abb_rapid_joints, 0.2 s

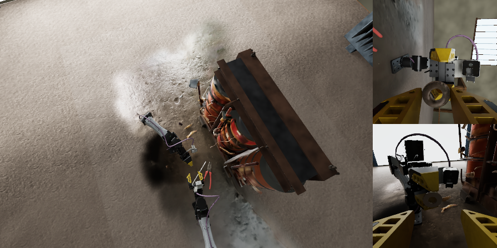R joints 78 40 16 26 0 1, 66 -12 250, 21 98 4, 98 -21 -1, 56. L joints -65 25 19 0 15 -89, 73 56 242, 18 -98 -9, 3 -9 100, 33. Camera 12 18 1395, 13 26 -96, 91 -42 1
T_ROB_R: MoveAbsJ [77.5,40.1,16.3,25.9,-0.5,0.6], vmax, fine, tool0;
T_ROB_R: g_MoveTo 55.9;
T_ROB_L: MoveAbsJ [-64.5,24.6,19.5,-0.3,14.6,-89.3], vmax, fine, tool0;
T_ROB_L: g_MoveTo 33.2;

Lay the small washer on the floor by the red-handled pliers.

T_ROB_R: MoveAbsJ [77.9,39.6,14.4,28.8,-1.6,0.0], vmax, fine, tool0;
T_ROB_L: MoveAbsJ [-64.8,22.7,18.1,2.5,14.8,-88.8], vmax, fine, tool0;
T_ROB_L: g_MoveTo 0.0;
